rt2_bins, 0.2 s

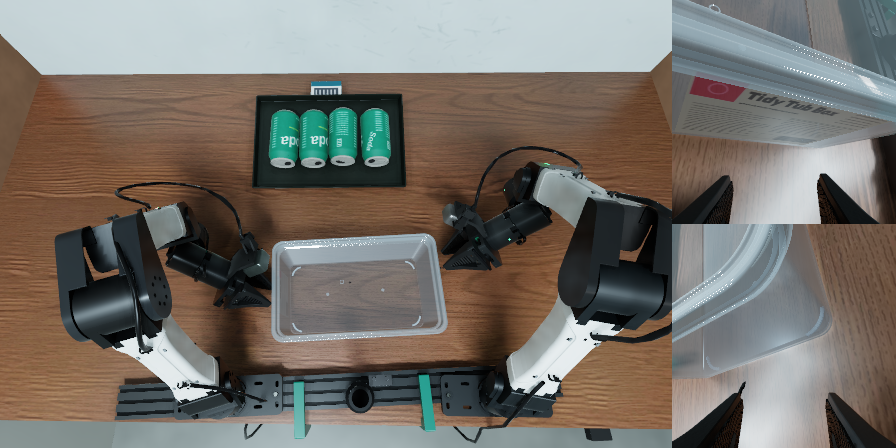R 256 -180 60, -27 74 -62, 85 -12 -52, 41. L 188 186 50, -30 -79 -54, -87 0 50, 41. Camera 49 34 808, 35 1 -94, 0 -100 -2

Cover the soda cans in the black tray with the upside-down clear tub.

0 104 131 124 137 132 144 154 128 128 128 128 128 128 155
